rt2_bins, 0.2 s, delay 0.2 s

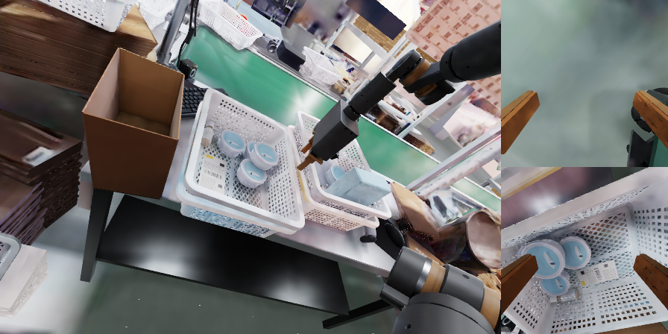R 470 -567 225, 6 1 -100, -51 86 -2, 72. L 269 411 -401, 21 -1 -98, 0 -100 1, 72. Base. Head -49 54. Camera 330 -29 509, 33 -73 -60, -58 -66 48

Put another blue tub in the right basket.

0 128 128 128 128 128 128 0 128 128 128 128 128 128 0 136 126 128 128 128
